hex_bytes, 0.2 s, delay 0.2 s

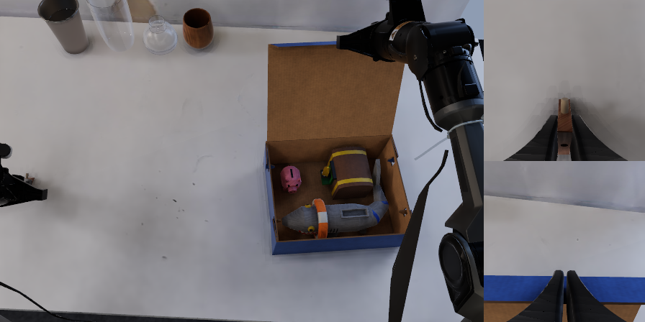R 235 571 515, -5 72 70, 100 0 7, 2. L -434 833 350, 7 87 49, 99 0 -14, 8. Camera 857, 2 90 44, 100 -2 0

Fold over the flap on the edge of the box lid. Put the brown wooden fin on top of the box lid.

80780A7F8800800800FA08418057977FA8027FBFC1
